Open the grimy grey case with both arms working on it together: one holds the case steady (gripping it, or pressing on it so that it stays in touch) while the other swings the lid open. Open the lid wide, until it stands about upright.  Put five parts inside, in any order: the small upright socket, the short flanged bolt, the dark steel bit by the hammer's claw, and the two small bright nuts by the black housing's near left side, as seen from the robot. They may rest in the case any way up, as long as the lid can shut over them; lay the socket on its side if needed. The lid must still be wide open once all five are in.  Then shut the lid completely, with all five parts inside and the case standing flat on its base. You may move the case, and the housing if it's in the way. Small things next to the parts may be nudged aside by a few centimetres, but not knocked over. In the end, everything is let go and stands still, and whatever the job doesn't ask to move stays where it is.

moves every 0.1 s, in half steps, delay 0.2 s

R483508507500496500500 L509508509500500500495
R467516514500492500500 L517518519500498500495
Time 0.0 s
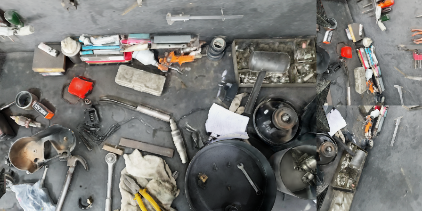C578 R622662268469558575591497540095e611675171 L405664260530557576593500463095e419676164

R432534529498482500500 L535536539502498498485
R407546539498476500500e492504495 L550550554502496498487e530522506
R388554546498470502500e492504497 L567562565502496498477e537526511
R384562543496470500500 L573568568500498498482
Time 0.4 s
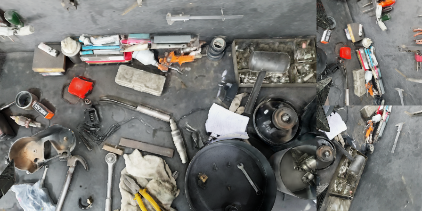C578 R610667273461558572587497550095e609676172 L409670267527556578594500467083e423679165

R380562547498468500500 L579570572502498496474
R378560547498468500500 L577568574502498498481
R382560547498468502495 L581568574502498496474
R380558547498468500495 L579568574502498496482
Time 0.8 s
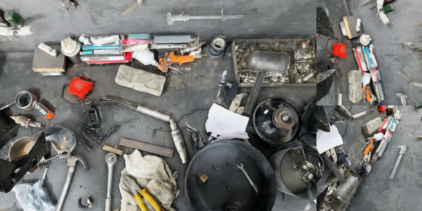C578 R588680283448560561575497566095e609677175 L422684281523556580596501471056e431684168

R382558549498470500495 L581570572502498496475
R382556549498468500500 L581570572502498496482
R384556549498468500500 L585572567502498496477
R386556552498468500500 L588572561502500496484e531508512
